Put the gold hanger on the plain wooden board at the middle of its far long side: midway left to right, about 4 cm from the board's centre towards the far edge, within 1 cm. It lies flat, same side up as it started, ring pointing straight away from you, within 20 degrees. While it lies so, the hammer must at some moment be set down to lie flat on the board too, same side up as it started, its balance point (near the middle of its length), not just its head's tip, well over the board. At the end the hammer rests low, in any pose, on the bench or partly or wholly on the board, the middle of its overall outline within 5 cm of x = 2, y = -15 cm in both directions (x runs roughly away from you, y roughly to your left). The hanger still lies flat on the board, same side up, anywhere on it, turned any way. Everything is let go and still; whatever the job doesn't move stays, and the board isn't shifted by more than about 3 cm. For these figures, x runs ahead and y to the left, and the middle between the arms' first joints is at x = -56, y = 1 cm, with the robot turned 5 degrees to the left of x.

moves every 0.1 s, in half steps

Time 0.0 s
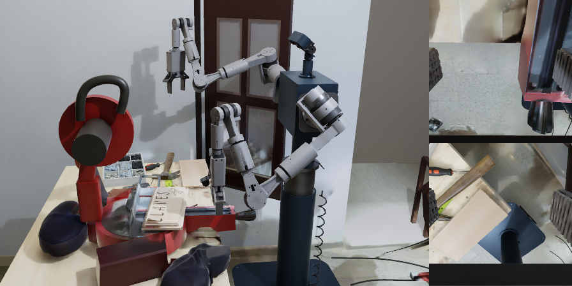C520 R453626770497600499560502580083e483606750 L504677571501600500488500599082e534658556

R498500500e500500500
R494500501502496498500e500496498
R488500503506490499500e500494496
R480500502508486497500e501492494
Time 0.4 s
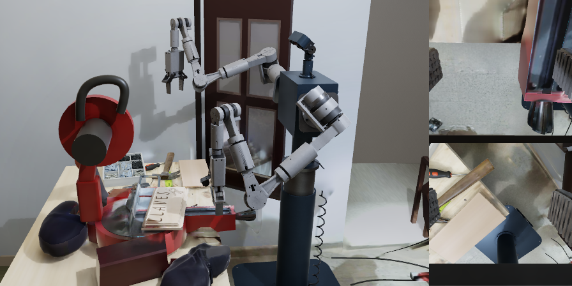C520 R451626770497600501558500581082e483606750 L504677571501600500488500599082e534658556

R470500499508482497500e503488492
R462500496510478497500e503486490
R457502491512474497500e503484488
R451504484514470498500e506482487
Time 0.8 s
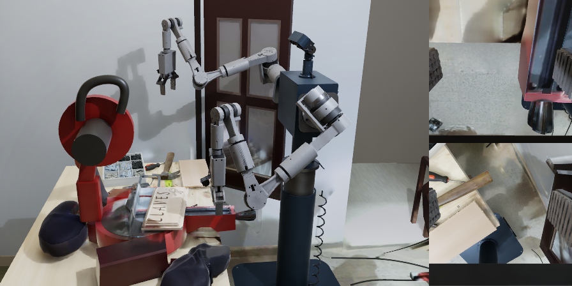C520 R441626769497599511541491591082e484602748 L504677571501600500488500599082e534658556

R444504475514468500500e506480485
R440506465514464500500e506478483
R437512454512462499500e508476483
R436516442512460499500e508474483
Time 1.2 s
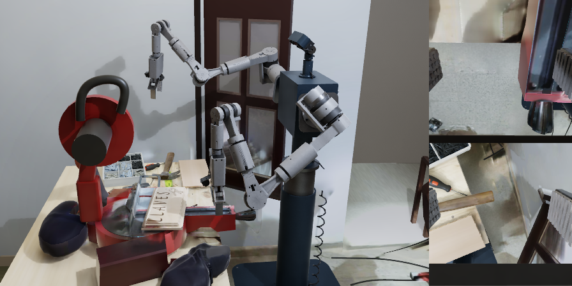C520 R427628761492598519515482597082e485597744 L504677571501600500488500599082e534658556

R438520428510458499500e510472481
R443526417508458499500e510470481
R451532404506456501500e512472481
R460538395506456501500e512472479
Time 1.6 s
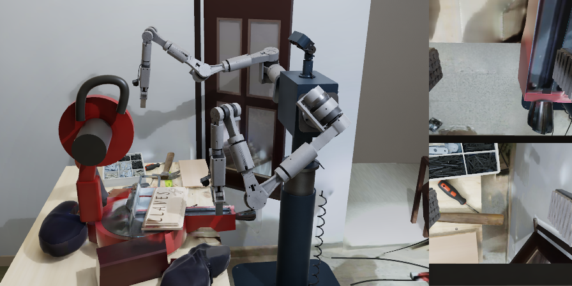C520 R414634742484596521485476596082e487592740 L504677571501600500488500599082e534658556

R473546386504458498500e514468482
R488552380500458496500e514466482
R502556379498460496500e514468482
R516562379496462496500e516472482
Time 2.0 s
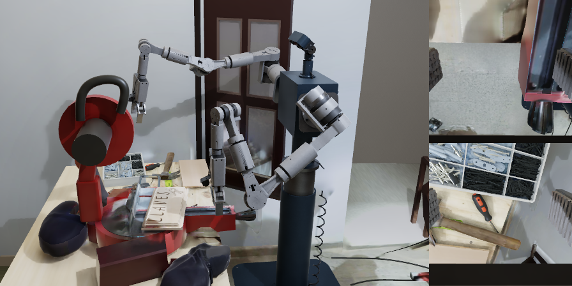C520 R411645716479597515456477587082e490585736 L504677571501600500488500599082e534658556

R532566383496466496500e516474482
R547568391497468494500e518472482
R553572410497472492500e520460480
R564566417495476491500e523464476
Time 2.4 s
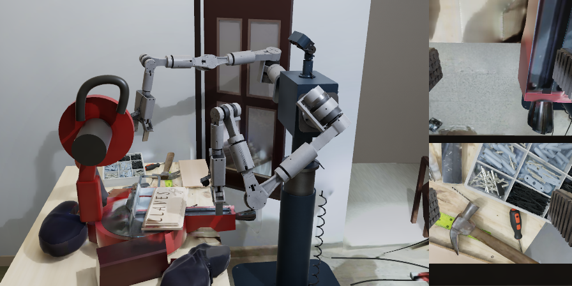C520 R420660693480598507438482576082e494580733 L504677571501600500488500599082e534658556

R583570407491476489500e518468484
R587564424493480489500e520478482
R580562449497484490500e518482484
R579556459497486490500e516482488
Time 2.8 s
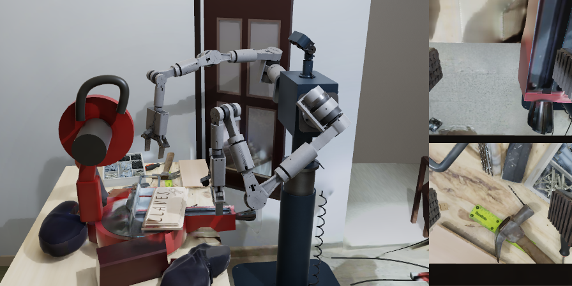C520 R437673677487599499427491568082e497575729 L504677571501600500488500599082e534658556

R579552465495490491500e515478490
R575546475497492492500e515478492
R570540484499492492500e513484491
R560536487499494494500e511486493
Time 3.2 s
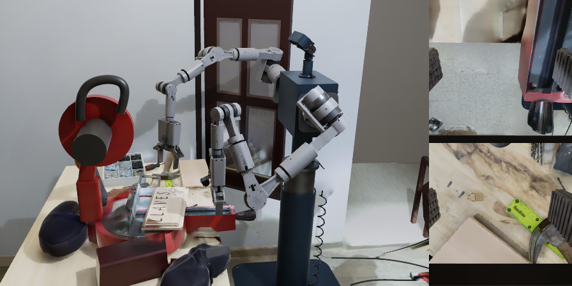C520 R452683672493600495423497563082e500571727 L504677571501600500488500599082e534658556

R551530494499496494500e509488495
R543522497e506490497
R530514501e504492498
R520508500500498496500e502496498
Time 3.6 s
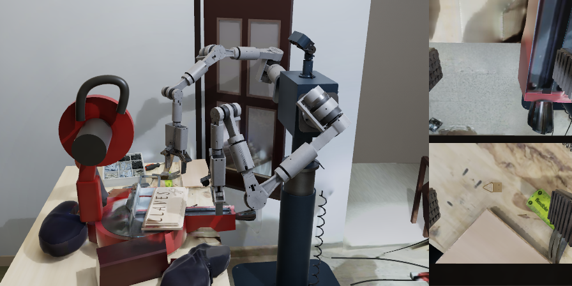C520 R460687671495600495422500563082e502569727 L504677571501600500488500599082e534658556

R508504501e502500498
hold
hold
hold
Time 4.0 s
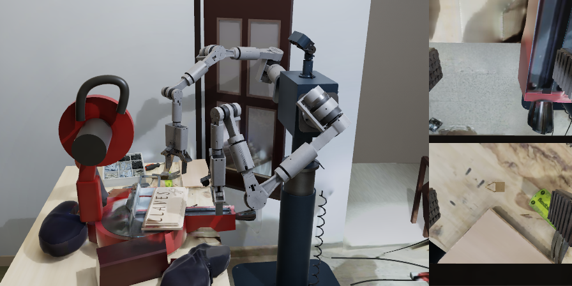C520 R460687670496600494422500563082e502570726 L504677571501600500488500599082e534658556

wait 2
R502512500500500500460
R504526500500498500460
R506548503500496500463
R505566505500496500483
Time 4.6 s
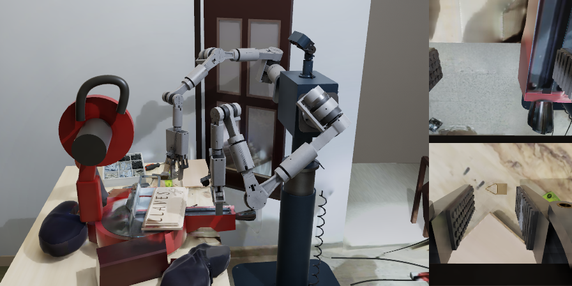C520 R460694670496600494421500561033e501573726 L504677571501600500488500599082e534658556

R505564505
R504556502500500500506
R502538500
R502522500
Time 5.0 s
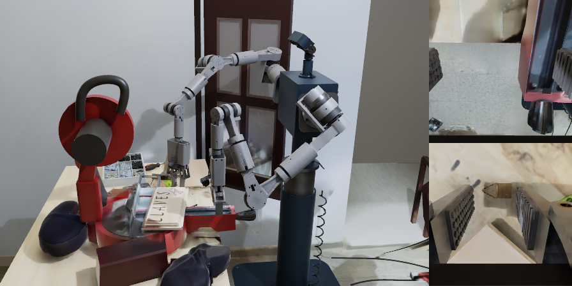C520 R461704671496600494421500561035e500580725 L504677571501600500488500599082e534658556

R500510500
hold
hold
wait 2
R500504500
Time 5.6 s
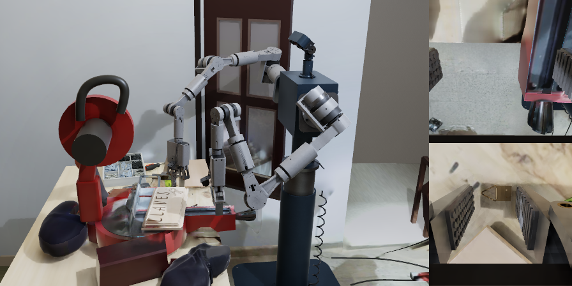C520 R461705671496600494421500561035e500581725 L504677571501600500488500599082e534658556

R498510498
R498512498
R498510500
R500510500
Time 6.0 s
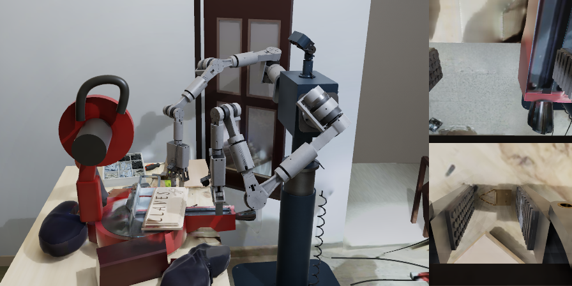C520 R460707671496600494421500561035e500583725 L504677571501600500488500599082e534658556

R500510500
R500506500
hold
hold
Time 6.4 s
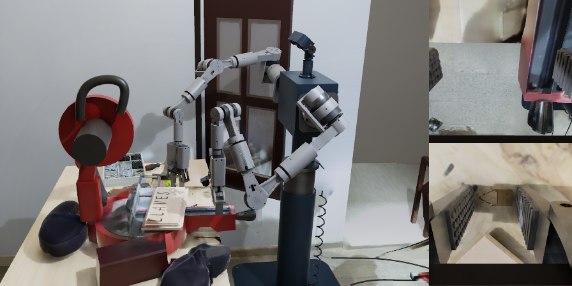C520 R461708671496600494421501561035e500584724 L504677571501600500488500599082e534658556

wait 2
R500502500
R500502500500498498495
R500502500500498498495
R500502500500500500495
R498500500500500502495
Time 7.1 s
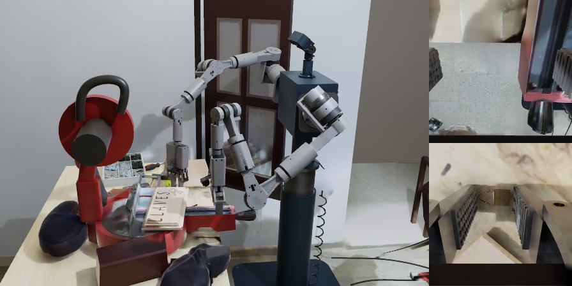C520 R460708671497600495421500561030e499585725 L504677571501600500488500599082e534658556

R500502500500498500495
R500502500500498500495
R500500498500500500495
R500500498500498502495
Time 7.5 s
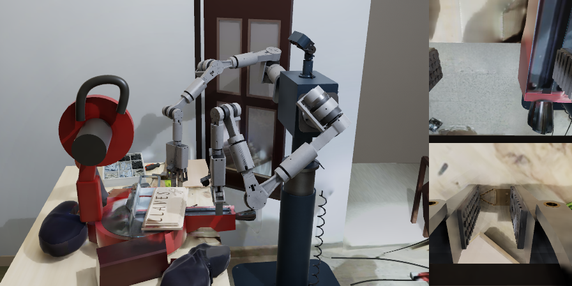C520 R460708671496600495420500560024e499585725 L504677571501600500488500599082e534658556

R500498500500498500495
R500500498500500500495
R500502498500500500495
R502500500500500500495
